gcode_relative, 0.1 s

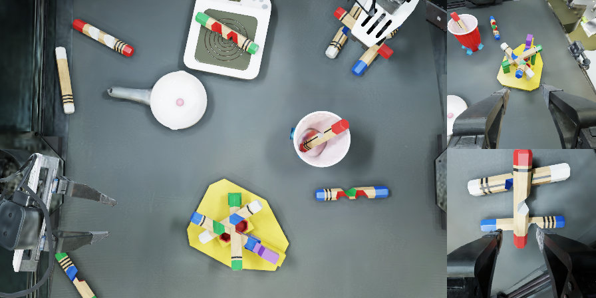R 284 -244 81, 2 0 -100, 75 -66 1, 38. L -51 200 259, -16 -83 -53, -98 19 0, 35. Camera 7 -5 863, 7 6 -100, 0 -100 -6

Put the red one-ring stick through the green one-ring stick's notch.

T1 G91 G1 X-0.1 Y-0.4 Z-0.2 A0.0 B0.0 C0.0 S37.8
T2 G91 G1 X0.0 Y0.0 Z0.0 A0.0 B0.0 C0.0 S36.2
